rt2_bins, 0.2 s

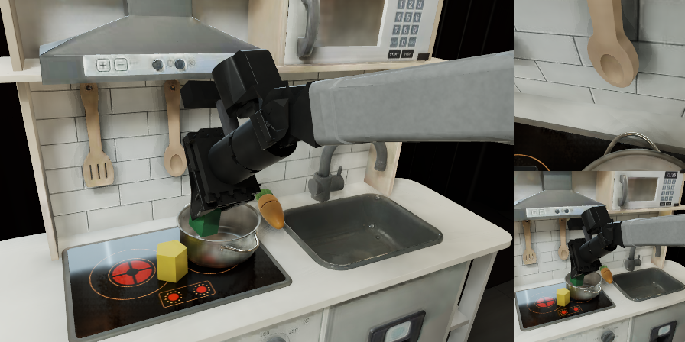R 464 141 128, 75 24 -62, 22 -97 -12, 23. Camera -21 300 421, 82 -40 -41, -42 -90 5

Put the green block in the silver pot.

0 129 129 123 130 133 128 230
